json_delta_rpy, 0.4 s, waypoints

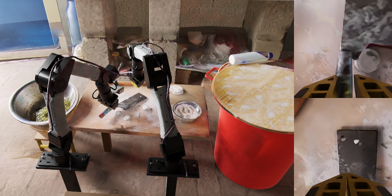R 443 -38 89, 17 8 -98, -62 -76 -17, 0. L 315 80 41, 23 -12 -96, -48 -88 -1, 16. Camera -612 -173 839, 78 6 -62, 7 -100 -1

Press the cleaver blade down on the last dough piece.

{"right": {"position": {"x": -22.3, "y": -8.7, "z": 34.3}, "rotation": {"roll": -1.1, "pitch": 2.4, "yaw": 0.0}}, "left": {"position": {"x": -10.6, "y": -11.2, "z": 47.2}, "rotation": {"roll": -0.4, "pitch": -1.2, "yaw": 1.3}, "grip": 0.00}}
